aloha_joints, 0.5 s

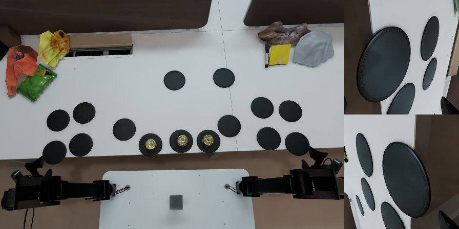R joints -93 102 57 -49 -57 -6, 132 -587 56, 82 1 -57, -57 -1 -82, 86. L joints 96 102 55 -50 56 10, 114 580 57, 81 1 -58, 58 1 81, 87. Camera 11 1 1098, 30 1 -95, -2 -100 -1
[1.684, 1.784, 0.956, -0.870, 0.985, 0.169, 0.99, -1.628, 1.779, 0.995, -0.855, -0.997, -0.111, 0.98]

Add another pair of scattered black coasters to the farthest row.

[1.656, 1.892, 0.860, -0.623, 0.993, 0.121, 0.28, -1.603, 1.881, 0.896, -0.619, -1.004, -0.059, 0.28]
